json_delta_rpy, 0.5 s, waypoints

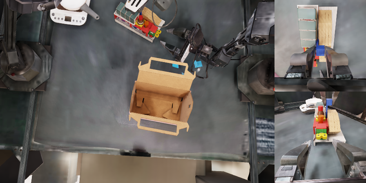R 144 -79 58, 43 89 -17, 90 -44 -3, 47. L 230 28 112, -3 -4 -100, 88 -47 0, 17. Camera -259 20 928, 20 0 -98, 6 -100 1

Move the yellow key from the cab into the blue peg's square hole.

{"right": {"position": {"x": 3.0, "y": -2.1, "z": -2.0}, "rotation": {"roll": -0.6, "pitch": -0.3, "yaw": -0.2}}, "left": {"position": {"x": 0.8, "y": -1.2, "z": -2.0}, "rotation": {"roll": -0.2, "pitch": -0.1, "yaw": 0.0}, "grip": 0.00}}
